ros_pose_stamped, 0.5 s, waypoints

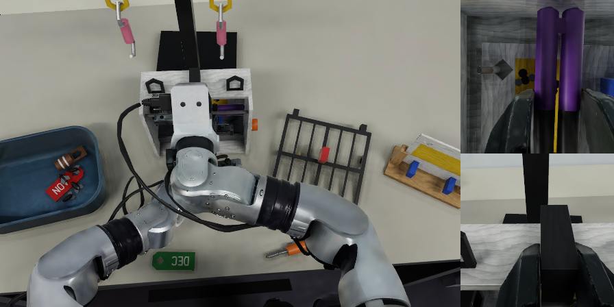R 411 35 181, 97 -2 -23, -2 -100 0, 16. L 414 10 98, 90 -44 0, 0 0 -100, 26. Camera 64 3 709, 41 -2 -91, -6 -100 0
right_pose: {position: {x: 0.4114, y: 0.0347, z: 0.1810}, orientation: {x: 0.785, y: -0.007, z: 0.620, w: 0.004}}
right_gripper: {position: 0.0160}
left_pose: {position: {x: 0.4141, y: 0.0098, z: 0.0984}, orientation: {x: -0.376, y: 0.600, z: -0.598, w: 0.374}}
left_gripper: {position: 0.0256}

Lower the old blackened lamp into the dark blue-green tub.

right_pose: {position: {x: 0.4115, y: 0.0346, z: 0.1810}, orientation: {x: 0.785, y: -0.008, z: 0.620, w: 0.005}}
right_gripper: {position: 0.0000}
left_pose: {position: {x: 0.3387, y: 0.0263, z: 0.1021}, orientation: {x: -0.391, y: 0.582, z: -0.606, w: 0.376}}
left_gripper: {position: 0.0116}
